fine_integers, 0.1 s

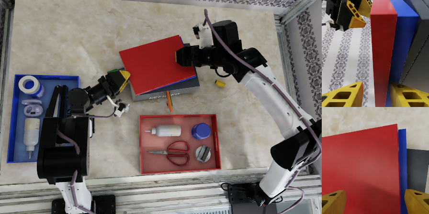R 488 -38 147, 41 45 -79, 30 -89 -35, 61. L 417 164 120, 55 -83 1, 1 0 -100, 26. Camera 153 202 860, 20 -19 -96, -5 -98 19
48785,-3760,14737,-26131,-2974,-6686,6065,41718,16379,12022,-5608,18754,-18908,2597

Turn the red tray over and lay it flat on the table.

48949,-3782,13382,-26221,-3014,-6637,6040,41477,16451,11749,-5903,18656,-18756,2516
